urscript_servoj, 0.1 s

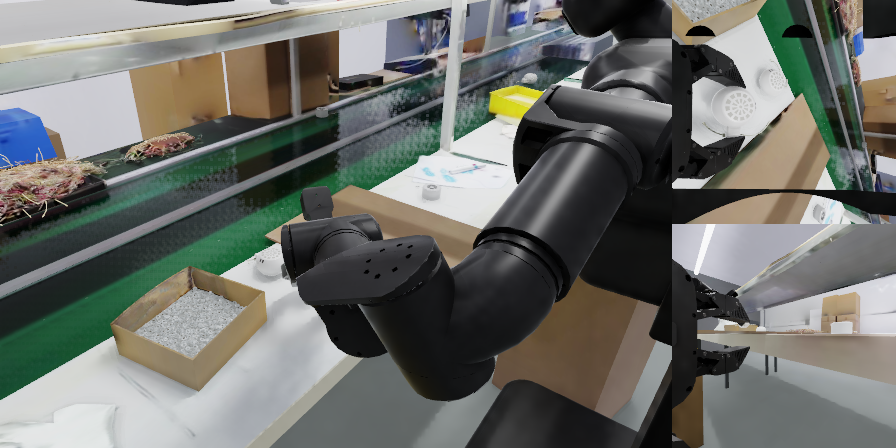R joints 22 -73 59 -106 -131 -19 65, 231 -228 -1, 75 67 -1, -1 0 -100, 44. L joints -6 76 -27 -124 67 31 6, 443 212 51, 58 -41 -70, -59 -81 -1, 83. Camera -88 802 610, 55 -67 -49, -78 -63 0
servoj([0.3834, -1.2700, 1.0305, -1.8481, -2.2924, -0.3247, 1.1391]) # right
rq_move(151) # right
servoj([-0.0966, 1.3248, -0.4659, -2.1681, 1.1670, 0.5479, 0.1099]) # left
rq_move(59) # left

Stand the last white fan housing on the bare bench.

servoj([0.3659, -1.2570, 1.0247, -1.8571, -2.2848, -0.3253, 1.1124]) # right
rq_move(153) # right
servoj([-0.0580, 1.2876, -0.5011, -2.1130, 1.0989, 0.4991, 0.0822]) # left
rq_move(132) # left
